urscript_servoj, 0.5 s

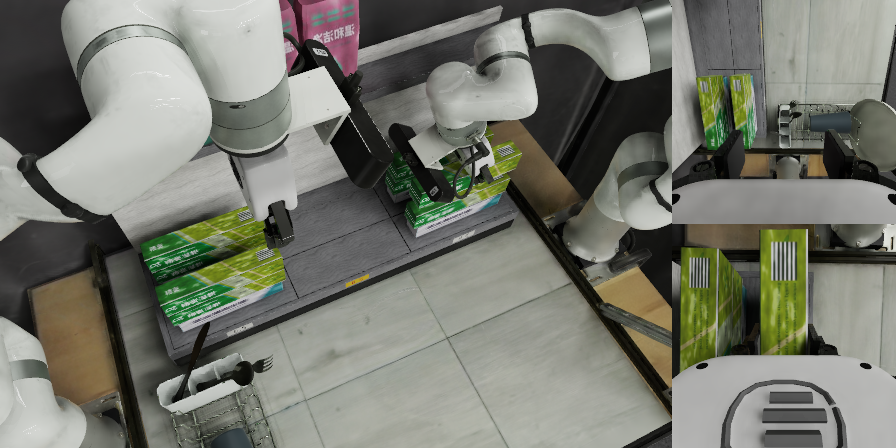R joints -33 -17 10 47 -8 82 -23, 151 -293 222, 1 -39 -92, -100 -3 0, 39. L joints 4 -2 -3 112 1 114 2, 18 144 528, 0 -1 -100, -100 -1 0, 67. Camera -322 210 1070, 47 -21 -86, -40 -92 1
servoj([-0.5685, -0.3035, 0.1772, 0.8221, -0.1362, 1.4380, -0.4073]) # right
rq_move(143) # right
servoj([0.0626, -0.0414, -0.0450, 1.9542, 0.0089, 1.9874, 0.0315]) # left
rq_move(63) # left

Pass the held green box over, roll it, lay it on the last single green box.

servoj([-0.5738, -0.2960, 0.1799, 0.7938, -0.1406, 1.4024, -0.4041]) # right
rq_move(181) # right
rq_move(64) # left
